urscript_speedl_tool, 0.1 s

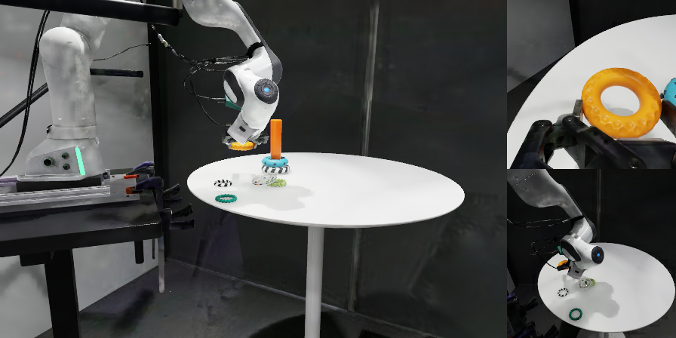R -41 232 1334, -22 56 80, 97 4 24, 86. Camera 345, 0 23 97, 100 0 0

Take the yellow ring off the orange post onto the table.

speedl(in_tool([-0.100, -0.024, 0.062, 0.02, 0.00, 0.03]), a=5)
rq_move(121)
